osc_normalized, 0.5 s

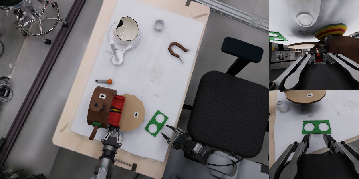R 232 -279 30, 71 3 -71, 4 -100 0, 44. L 441 -161 72, 38 -80 -47, 91 42 3, 9. Camera 399 -233 1037, 8 -11 -99, -78 -62 1

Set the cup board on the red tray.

[0.037, 0.001, -0.037, 0.000, 0.000, 0.000, 0.10, 0.000, 0.000, 0.000, 0.000, 0.000, 0.000, 1.00]
